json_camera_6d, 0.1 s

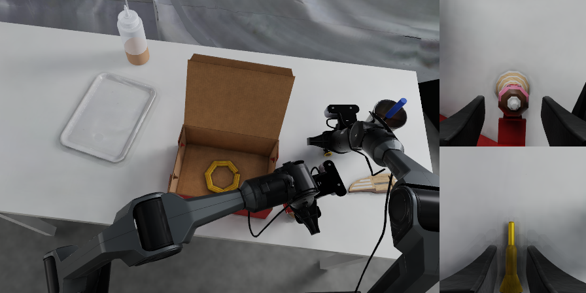R 304 -11 927, -6 6 100, 100 -1 6, 25. L 197 132 790, 27 31 91, 29 88 -38, 51. Camera 851, 5 -41 -91
{"right": {"position": [0.304, -0.011, 0.927], "rotation": [-0.014, -0.998, 0.055, 0.998, -0.010, 0.059], "gripper": 0.025}, "left": {"position": [0.197, 0.132, 0.790], "rotation": [0.919, -0.365, -0.146, 0.288, 0.878, -0.382], "gripper": 0.051}}

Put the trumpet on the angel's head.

{"right": {"position": [0.304, -0.006, 0.934], "rotation": [-0.023, -0.998, 0.064, 0.998, -0.020, 0.060], "gripper": 0.026}, "left": {"position": [0.201, 0.135, 0.802], "rotation": [0.920, -0.363, -0.150, 0.285, 0.880, -0.381], "gripper": 0.052}}
